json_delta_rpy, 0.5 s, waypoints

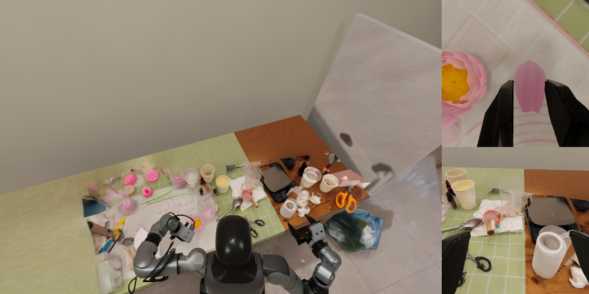R 176 -268 236, 87 42 -24, 43 -90 -2, 82. L 135 220 66, -14 -38 -92, -88 46 -6, 26. Camera -110 37 1085, 62 3 -78, 4 -100 -1

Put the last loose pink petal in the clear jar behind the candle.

{"left": {"position": {"x": 109.5, "y": -67.8, "z": 110.1}, "rotation": {"roll": 10.6, "pitch": -14.2, "yaw": -2.2}, "grip": 0.23}}
